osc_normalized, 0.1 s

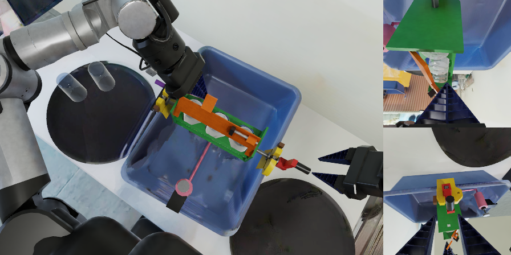R 440 -182 270, -10 50 -86, -99 -7 7, 39. L 426 144 286, 5 -56 -82, 99 10 -1, 0. Camera 190 22 935, 23 16 -96, 57 -82 0

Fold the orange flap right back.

[0.000, 0.000, 0.000, 0.000, 0.000, 0.000, 0.23, -0.069, -0.009, 0.040, 0.000, 0.000, 0.000, 1.00]
